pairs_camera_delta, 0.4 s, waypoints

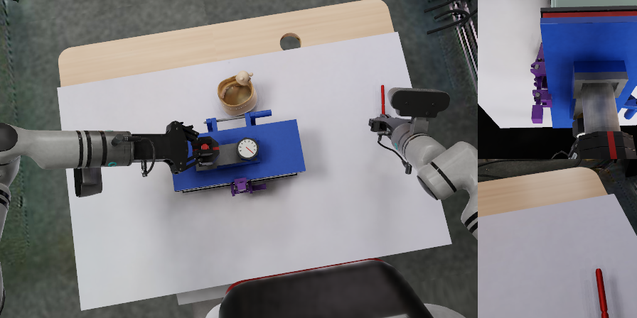R 317 -87 978, 1 -34 94, 100 3 -1, 6. L -61 -20 793, 86 -3 51, -13 -98 17, 13. Camera 984, 0 -18 -98

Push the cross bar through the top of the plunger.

R: position x=+0 y=+0 z=+0 grip=-6 | L: position x=-1 y=-1 z=-7 rotation rx=-0.2 ry=-2.6 rz=-15.8 grip=-13
